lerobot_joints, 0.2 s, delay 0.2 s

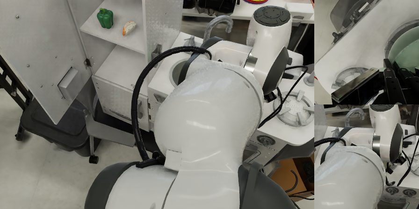R joints 9 37 -45 -100 17 134 39, 582 -384 340, 2 -24 -97, 98 19 -3, 5. Camera 207 12 1034, 51 -11 -86, -21 -98 0
{"j1.pos": 9.0, "j2.pos": 37.0, "j3.pos": -45.5, "j4.pos": -100.4, "j5.pos": 17.1, "j6.pos": 134.1, "j7.pos": 38.8, "grip.pos": 6}

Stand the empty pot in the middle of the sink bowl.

{"j1.pos": 9.6, "j2.pos": 35.8, "j3.pos": -46.0, "j4.pos": -100.3, "j5.pos": 16.3, "j6.pos": 133.0, "j7.pos": 39.3, "grip.pos": 0}
